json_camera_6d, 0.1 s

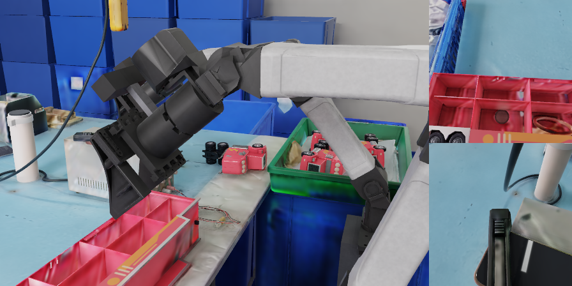R -221 -18 1122, -82 54 19, 2 -30 95, 54. L -116 81 654, -71 55 44, 33 -29 90, 74. Camera 507, 0 -95 -31
{"right": {"position": [-0.221, -0.018, 1.122], "rotation": [-0.578, -0.781, -0.236, 0.023, -0.304, 0.952], "gripper": 0.054}, "left": {"position": [-0.116, 0.081, 0.654], "rotation": [-0.627, -0.779, -0.024, 0.330, -0.294, 0.897], "gripper": 0.074}}

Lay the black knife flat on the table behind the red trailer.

{"right": {"position": [-0.219, -0.019, 1.122], "rotation": [-0.582, -0.779, -0.233, 0.025, -0.303, 0.953], "gripper": 0.013}, "left": {"position": [-0.116, 0.081, 0.654], "rotation": [-0.628, -0.778, -0.023, 0.330, -0.294, 0.897], "gripper": 0.074}}
